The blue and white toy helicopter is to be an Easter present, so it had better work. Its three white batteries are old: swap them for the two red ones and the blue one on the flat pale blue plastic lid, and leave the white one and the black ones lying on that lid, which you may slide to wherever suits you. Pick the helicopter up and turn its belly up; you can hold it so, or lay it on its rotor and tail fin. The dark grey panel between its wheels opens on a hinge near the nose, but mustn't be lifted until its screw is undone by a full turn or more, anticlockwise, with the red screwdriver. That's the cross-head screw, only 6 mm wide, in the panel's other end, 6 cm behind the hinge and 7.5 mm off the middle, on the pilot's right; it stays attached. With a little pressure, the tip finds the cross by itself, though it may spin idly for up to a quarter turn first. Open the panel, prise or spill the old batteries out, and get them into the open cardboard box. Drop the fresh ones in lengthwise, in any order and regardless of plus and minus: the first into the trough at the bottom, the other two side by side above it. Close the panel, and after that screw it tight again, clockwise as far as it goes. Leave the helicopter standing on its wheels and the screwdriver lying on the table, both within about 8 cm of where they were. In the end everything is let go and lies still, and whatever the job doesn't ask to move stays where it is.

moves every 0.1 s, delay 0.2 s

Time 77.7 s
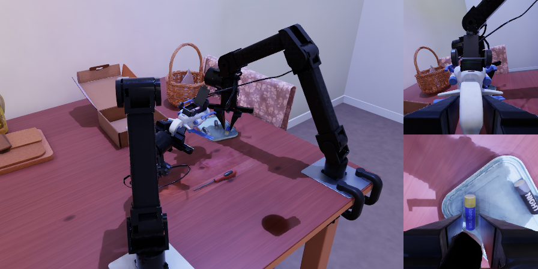C530 R523658530500600500403500524021 L488627486551495586584523451024

R500501500500500500486
R500501500500500500493
R500500500500500500494
R500500500500500500494
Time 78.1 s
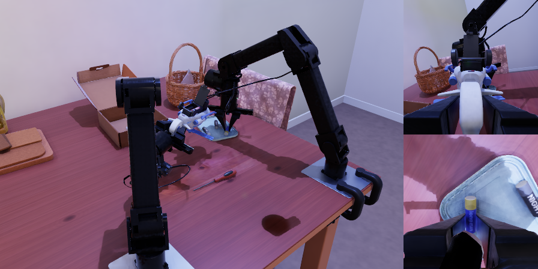C530 R523658530500600500403500524013 L488627486551495586584523451024

R500500500500500500494
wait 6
R501496501
R501492501
R505480497500501500490
R509469494501502501490
R513458481504505502490
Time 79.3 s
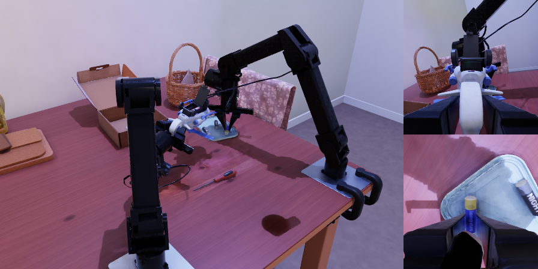C530 R524657530500600500403500524013 L488627486551495586584523451024

R514453469506507503490
R506451457507509505490
R498451453507511506490
R486452453507512507490
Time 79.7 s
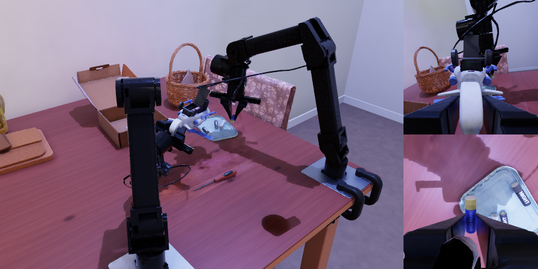C530 R527641521496600506404494528013 L488627486551495586584523451024

R478453455506513507490
R468455459506513508490
R462456462505513509490
R459463469504511507490
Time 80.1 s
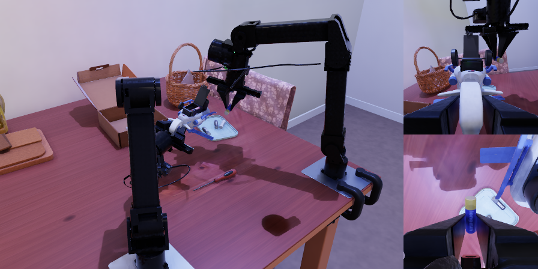C530 R518620501485598516410480538013 L488627486551495586584523451024

R458469476503510506490
R464480490502508504490
R471489500501506502490
R482496506501503500490
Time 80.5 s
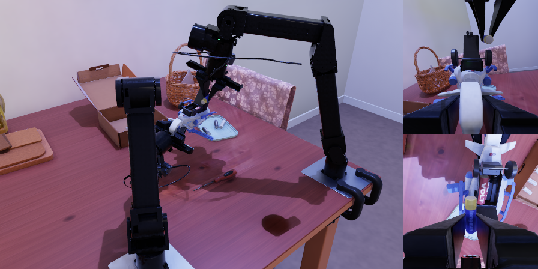C530 R500608491477595522416470546013 L488627486551495586584523451024

R490499507
R497499506
R500499504
R502499502
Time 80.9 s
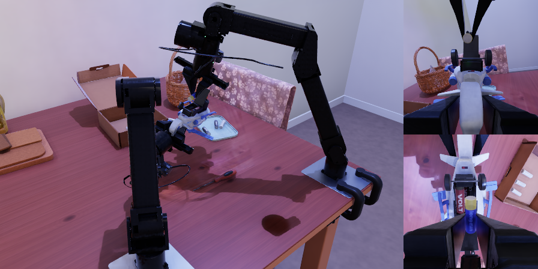C530 R494608493478595522418469548013 L488627486551495586584523451024

R502499501
R501499501
R501499501
R501499501
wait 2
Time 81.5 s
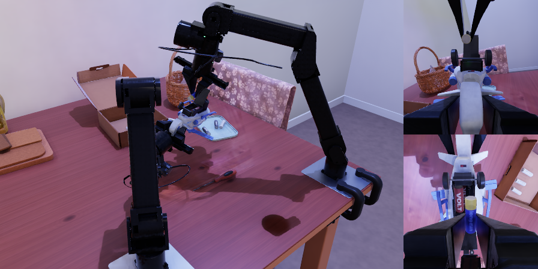C530 R494608493478595523418469548013 L488627486551495586584523451024

hold
R500502500
R499505501
R497511501
R495515501
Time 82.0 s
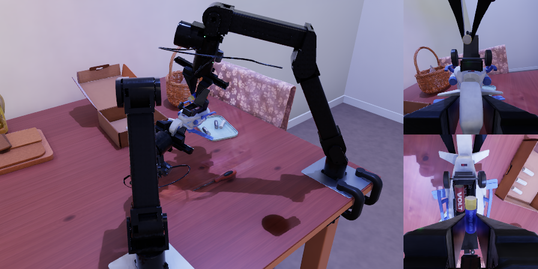C530 R495609493479595523418470548013 L488627486551495586584523451024

R494514501
R494511500
R495506499
R496504497
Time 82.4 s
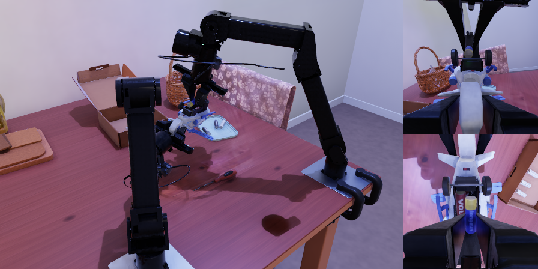C530 R493614493479595523417470548013 L488627486551495586584523451024

R496501496
R496501495
R497501496499501501514
R498501496498501501508
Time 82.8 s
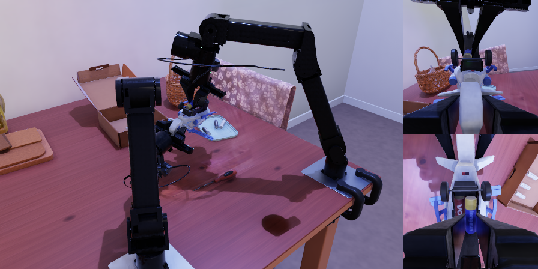C530 R492615493479595524417470547013 L488627486551495586584523451024

R498502496498500501505
R499502497
R499501497
R498500497
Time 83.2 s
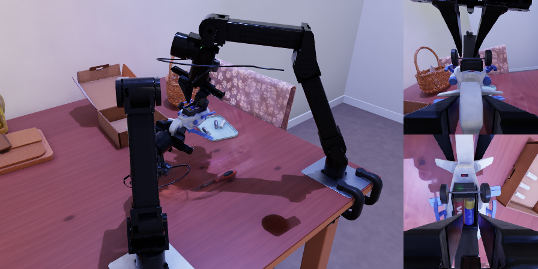C530 R492615492479595524418470548021 L488627486551495586584523451024

R499500498
hold
hold
hold
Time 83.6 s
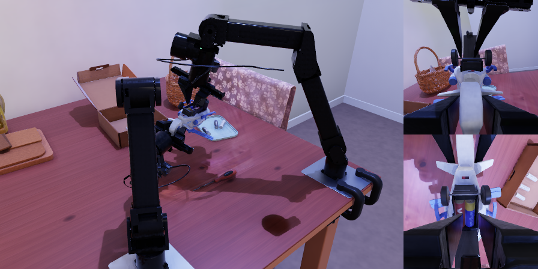C530 R492615492478595523418470548021 L488627486551495586584523451024

R501498500
R502495500
R507486500498500500500
R513479500496499501500
R521477503485495505500
R525477505475491509500
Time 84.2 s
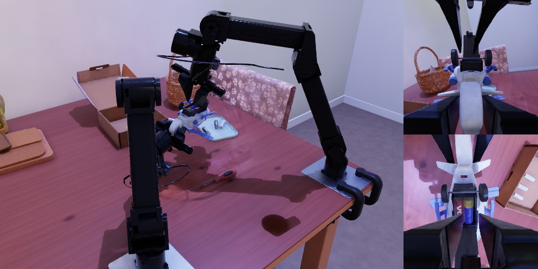C530 R493611492477595520418469549021 L488627486551495586584523451024

R525480513469488513479
R524484516466485516479
R521493522475488513491
R519499528485491510500
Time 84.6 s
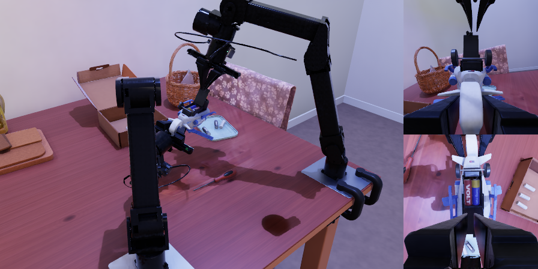C530 R502603497464593488418475551004 L488627486551495586584523451024

R511509528494494505500
R505516526498496502500
R498515517500497501500
R496511511
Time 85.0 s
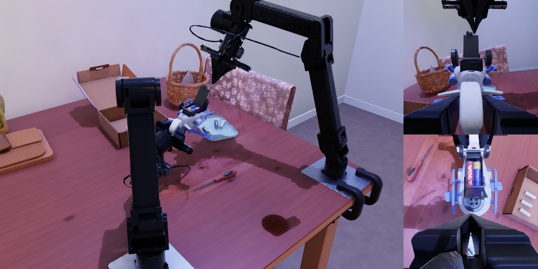C530 R508604508457585469417476550000 L488627486551495586584523451024

R496506505
R498502502
hold
hold
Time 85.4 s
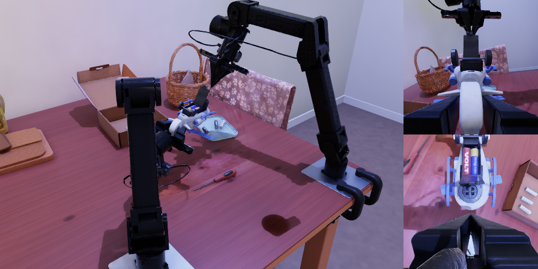C530 R507608512457585468416476549000 L488627486551495586584523451024

hold
R498502497
R496504494499500501500
R492504487
R488502481499502500500
R487497478
